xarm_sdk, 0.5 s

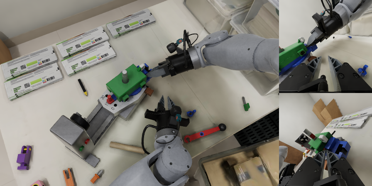R 481 -202 112, 25 90 -35, 64 -43 -64, 1. L 385 -215 85, 83 -44 -33, -53 -80 -28, 18. Camera 117 23 809, 41 -21 -89, -47 -89 0
right.set_servo_cartesian([481.1, -202.0, 112.0, -118.8, -43.0, 4.8])
right.set_gripper_position(10)
left.set_servo_cartesian([384.7, -214.9, 84.8, -139.6, -64.2, -71.3])
left.set_gripper_position(186)

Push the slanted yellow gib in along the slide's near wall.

right.set_servo_cartesian([479.5, -203.3, 111.9, -118.9, -43.0, 4.8])
right.set_gripper_position(9)
left.set_servo_cartesian([384.8, -214.8, 84.6, -139.7, -64.1, -71.1])
left.set_gripper_position(193)
